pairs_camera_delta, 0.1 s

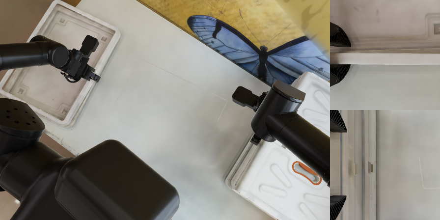R 351 64 953, 19 30 93, 57 -81 15, 105. L -320 -147 1183, 5 8 100, 89 44 -8, 28. Camera 1157, 0 -19 -98

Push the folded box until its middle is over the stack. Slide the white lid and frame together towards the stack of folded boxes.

R: position x=-8 y=-7 z=-5 rotation rx=+0.1 ry=-0.2 rz=+0.0 grip=-1 | L: position x=+0 y=+0 z=+0 rotation rx=+0.1 ry=-0.1 rz=+0.0 grip=-28
